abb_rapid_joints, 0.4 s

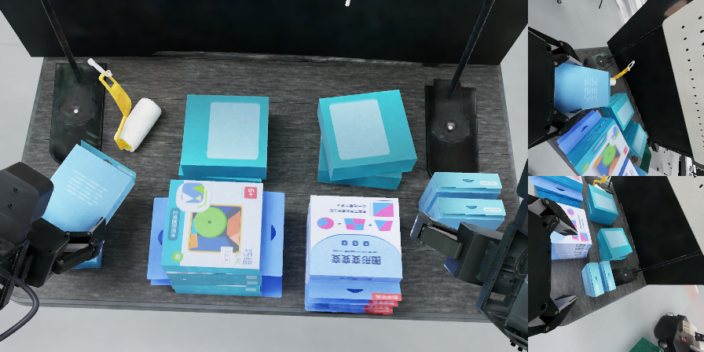R joints -19 -57 51 -115 -100 11 -50, 453 -204 142, 63 12 -77, -15 -95 -27, 106. L joints -30 70 -69 -108 61 13 17, 474 277 138, 72 -28 -63, -47 -87 -16, 85. Camera 163 29 907, 42 1 -91, 2 -100 0
T_ROB_R: MoveAbsJ [-18.8,-57.2,50.9,-114.8,-100.2,11.0,-50.3], vmax, fine, tool0;
T_ROB_R: g_MoveTo 106.0;
T_ROB_L: MoveAbsJ [-30.2,70.3,-68.6,-108.1,60.7,13.4,16.6], vmax, fine, tool0;
T_ROB_L: g_MoveTo 84.7;

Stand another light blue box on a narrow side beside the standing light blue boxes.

T_ROB_R: MoveAbsJ [-18.1,-55.9,46.8,-115.7,-112.0,7.9,-50.2], vmax, fine, tool0;
T_ROB_R: g_MoveTo 106.2;
T_ROB_L: MoveAbsJ [-33.8,71.1,-69.2,-113.2,51.1,16.1,12.2], vmax, fine, tool0;
T_ROB_L: g_MoveTo 71.4;
